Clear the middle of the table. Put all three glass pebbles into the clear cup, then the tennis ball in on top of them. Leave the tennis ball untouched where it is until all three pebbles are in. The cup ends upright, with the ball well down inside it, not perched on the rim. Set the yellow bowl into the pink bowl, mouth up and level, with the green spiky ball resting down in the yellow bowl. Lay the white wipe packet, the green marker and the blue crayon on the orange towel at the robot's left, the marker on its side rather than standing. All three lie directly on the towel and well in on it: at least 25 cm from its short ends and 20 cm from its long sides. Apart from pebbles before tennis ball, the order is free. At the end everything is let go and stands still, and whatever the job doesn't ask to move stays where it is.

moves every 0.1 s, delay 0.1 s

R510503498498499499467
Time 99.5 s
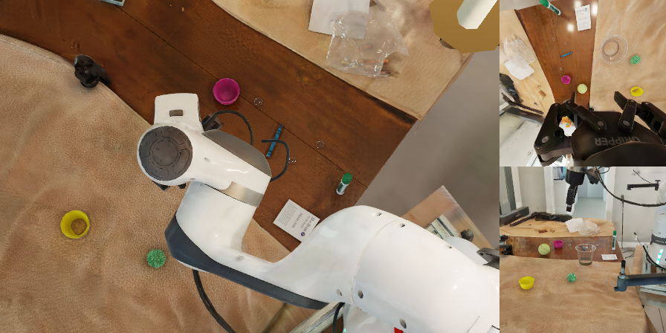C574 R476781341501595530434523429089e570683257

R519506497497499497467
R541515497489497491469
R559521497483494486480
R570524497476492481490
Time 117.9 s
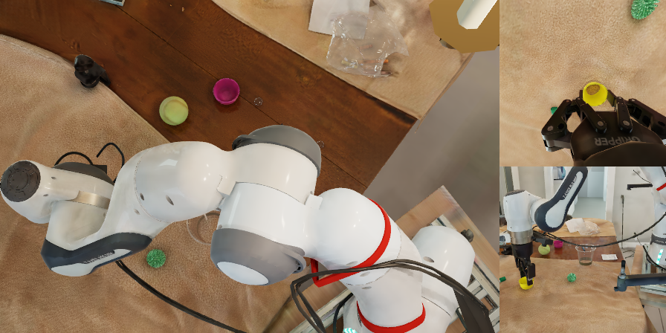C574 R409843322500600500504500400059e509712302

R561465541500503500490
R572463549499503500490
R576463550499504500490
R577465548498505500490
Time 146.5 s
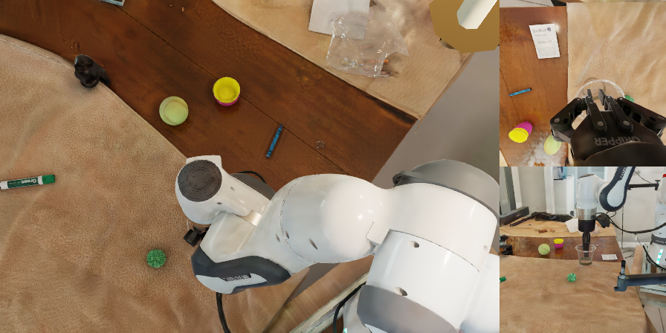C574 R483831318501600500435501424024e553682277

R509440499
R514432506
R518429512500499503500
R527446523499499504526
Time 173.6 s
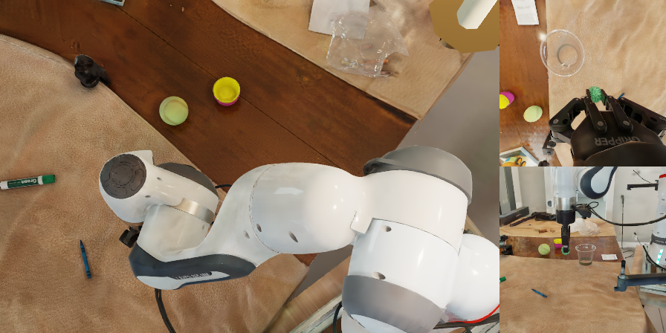C574 R455817319499600500441500419029e546684284

R538500574498498498490
R535510575497498498490
R531517576497497498490
R528523576497497499490
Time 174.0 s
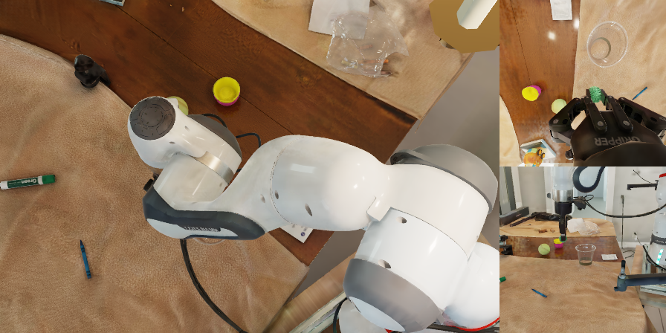C574 R466815342499600503440502420029e549684286

R526527576497497499490
R525528577497497500490
R524528578497497501490
R524527578497497501490
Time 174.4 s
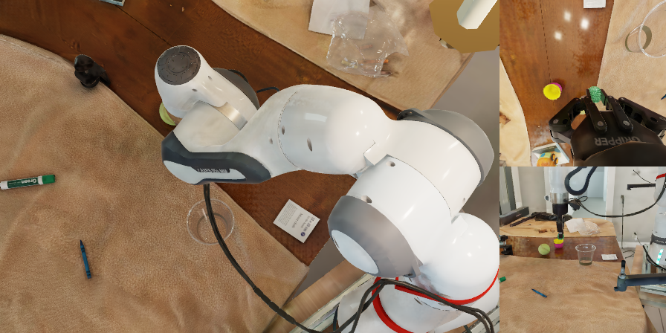C574 R478823368501600502440502420029e548689302

R525526576498497501490
R525526574498496501490
R521521557498496501490
R516516542498496501490
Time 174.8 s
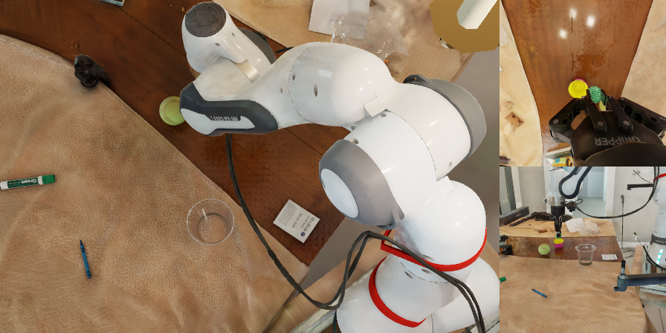C574 R487830390501600501440502420029e548695315

R508509522498497501490
R502503509499497501490
R499498502499497501490
R499496499499497500490
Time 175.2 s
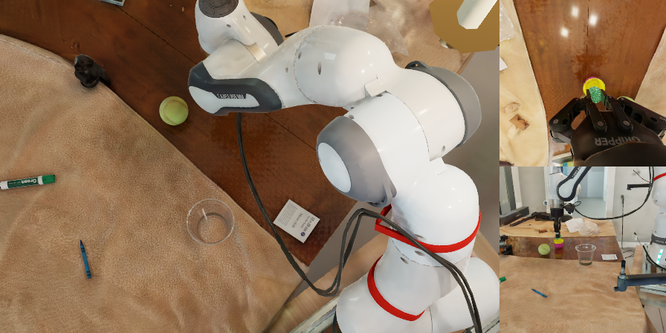C574 R489833396501600500440501420029e549699321

R499496499499497500490
R500497498499497500490
R500497497499497500490
R500498497
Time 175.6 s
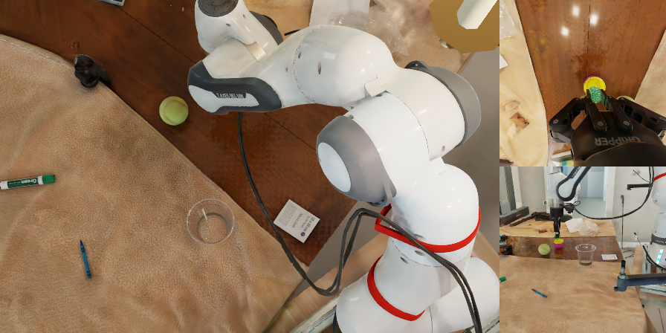C574 R489833397500600501441501419029e549699321

R501498497
R502498498
R502498499
R502498500
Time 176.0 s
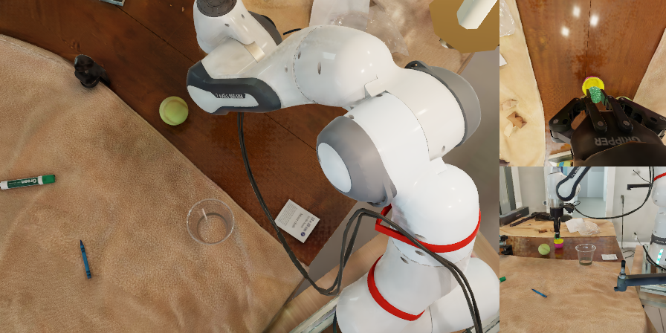C574 R489833396501600500443500418029e549699321

R501498500
hold
hold
hold
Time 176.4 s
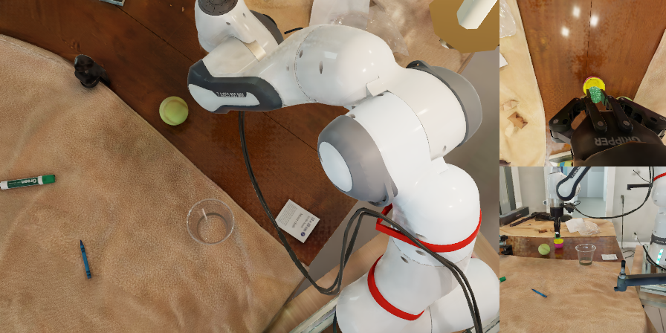C574 R489832396501600500443500418029e549699321

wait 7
R499507497
R499514496
R499519496
R499523497
R498520499
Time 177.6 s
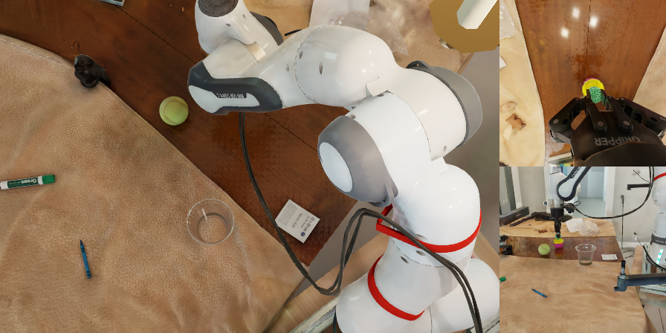C574 R490833395501600499443500418029e549699321

R497516502
R497512504502500501518
R497510505502500501518
R498509505502500501518
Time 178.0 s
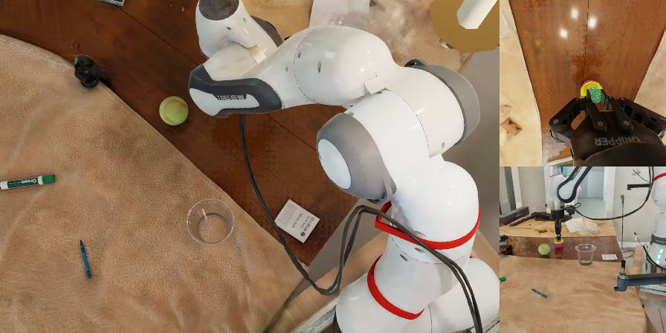C574 R489836394501600498443499418036e549700322

R498509505502500501511
R498509504
R499507502
R499504501
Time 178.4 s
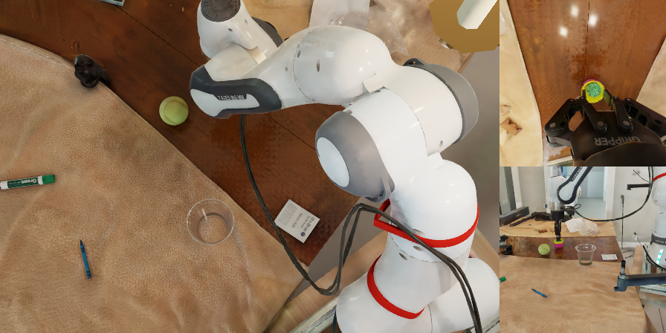C574 R489838395500600499443499418047e548700323

hold
R501499502
R501498502
R501498501
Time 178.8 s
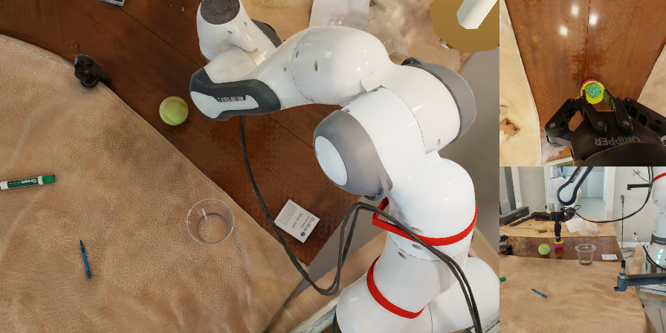C574 R489839395500600499443499418047e548701323

R501498501
R502490499
R503483497
R489472492
R475464485500502499500
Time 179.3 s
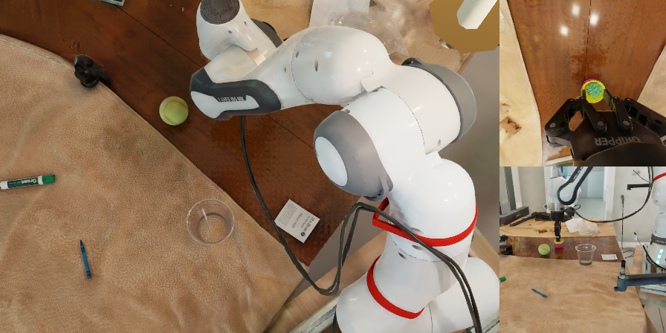C574 R488837396500600500443500418047e547700322

R451465476499503499540
R432469469498503499540
R427483468498503500537
R431497471497503500527
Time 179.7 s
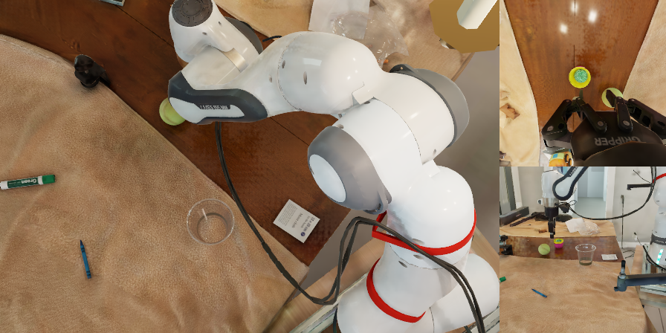C574 R475829391500600502442502419064e544699319

R455512480497502500518
R476524489496502499508
R492523498497501499500
R499517504
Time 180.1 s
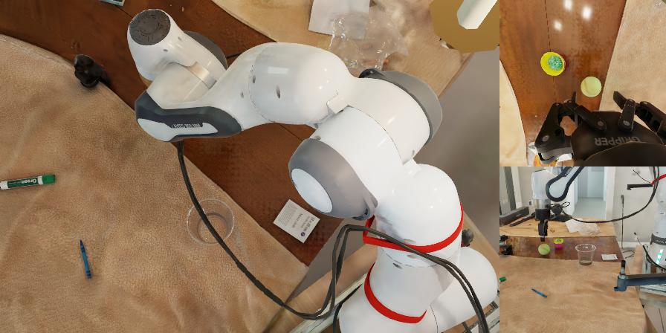C574 R461830383500600501441501419087e538701318

R499508505
R497502504
R496500503
R496500502
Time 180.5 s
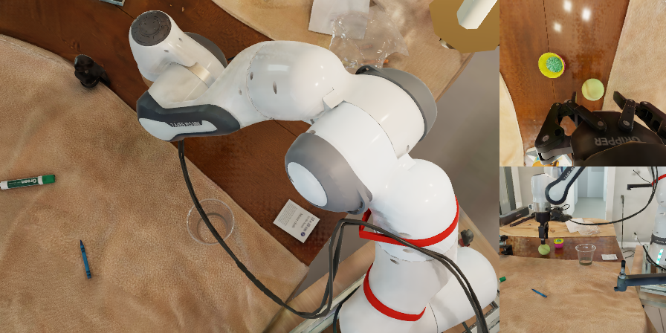C574 R461833384500600500441501419087e538703320

R497501501
R498502499
R499502499
R499501498
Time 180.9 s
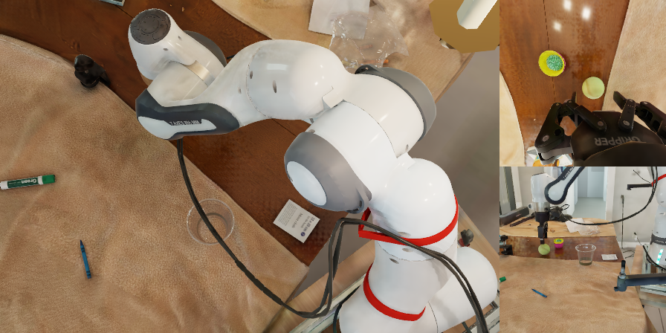C574 R461833385500600501441500420087e537703321

hold
hold
hold
hold
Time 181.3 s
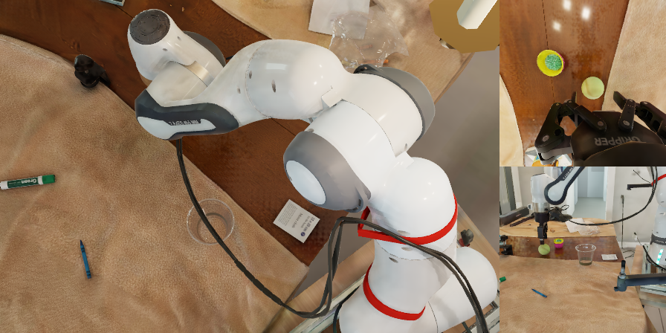C574 R460833384500600500441500419087e537703321

R502499499
R502499500
hold
hold
hold
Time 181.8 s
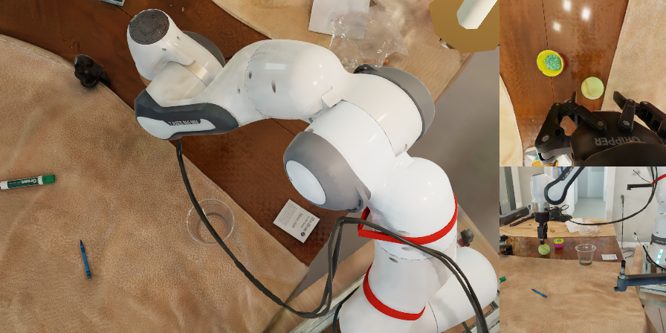C574 R460833384500600500441500419087e537703321

R499506500
R497512501
R497523501
R497533501
R497532502
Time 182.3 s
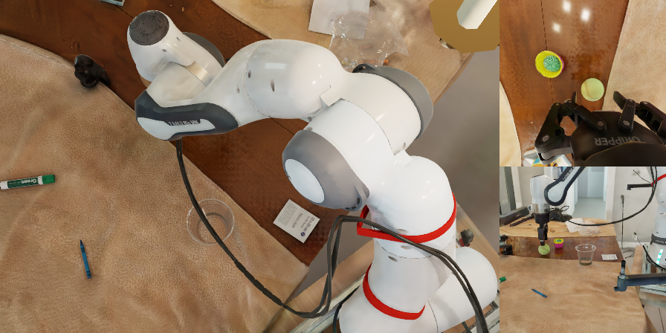C574 R461837383501600499441500420087e537705322

R497529503
R497519504
R496510505
R496504505
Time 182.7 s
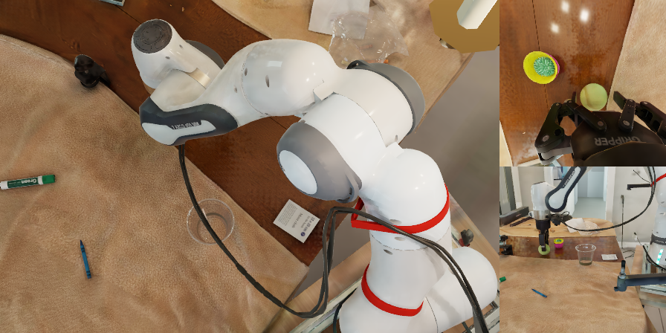C574 R461843383501600498441499420087e535708325

R496501505
R496502505502500501460
R497502504502500501460
R498502503502500500460
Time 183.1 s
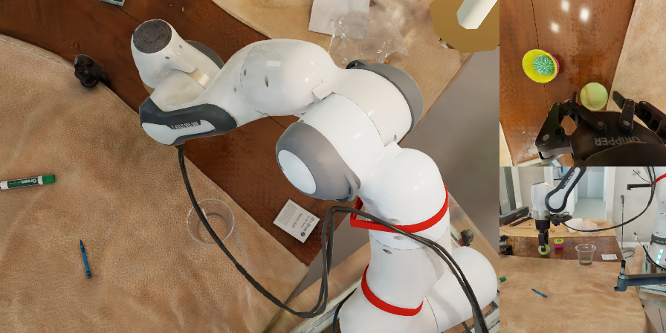C574 R460843383501600498441499420079e535708325

R499502502501500500460
R499502501501500500460
R499502501500500500460
R499502501500500500460
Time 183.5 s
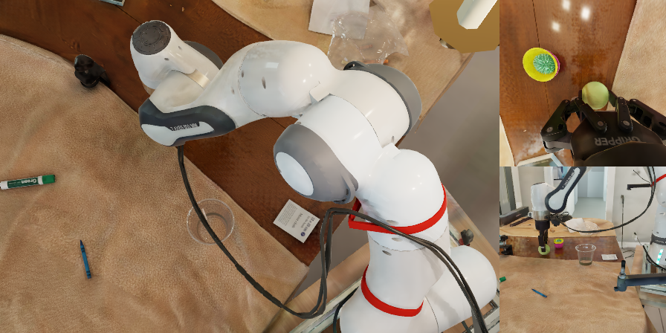C574 R460843384501600499441500420063e534708324

R499502501
R499502501
R499502501
R499502501
R504494497
R508485493
R515466479
R522447464
R529434444
R535427428
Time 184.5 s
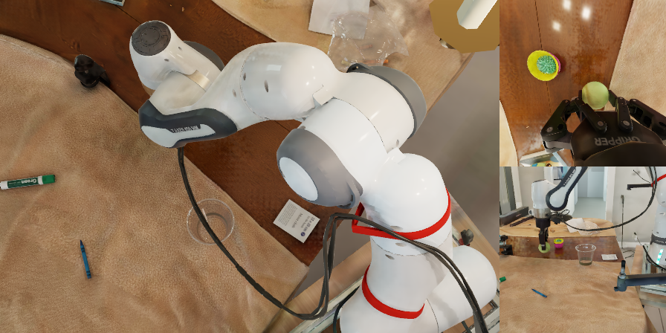C574 R460836380500600501441500419063e537702318

R542430418
R547436414
R550443413
R552448414
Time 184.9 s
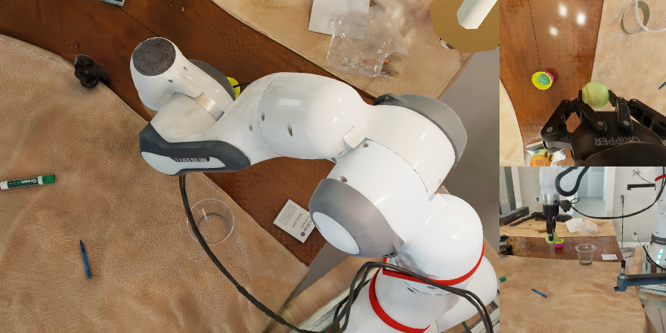C574 R465818360499600500440499420063e545689299

R551453415
R550456416
R544465417
R540474419
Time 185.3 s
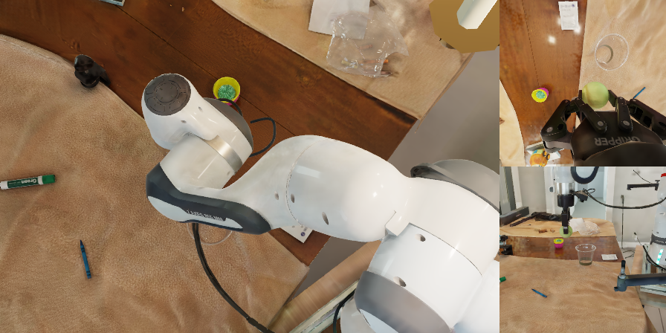C574 R472807340500600499439499420063e554682278

R532497433
R526517448
R522530467
R518535482
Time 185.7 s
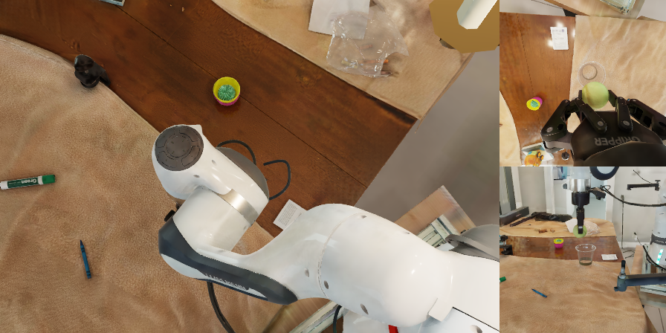C574 R478805321501600500442500419063e563682260

R513526491
R509517495
R505509496
R504504496
